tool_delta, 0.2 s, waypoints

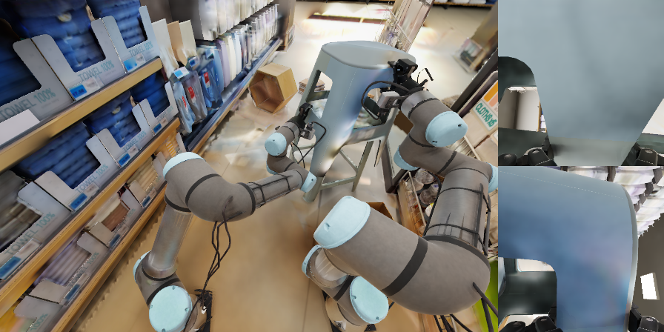R 467 293 701, -4 -5 100, -2 -100 -5, 70. L 271 520 814, 58 8 81, -5 100 -6, 74. Camera 969, 0 73 68, 100 1 0

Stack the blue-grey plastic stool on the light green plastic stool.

R500490502500500500460 L501508501500500500462
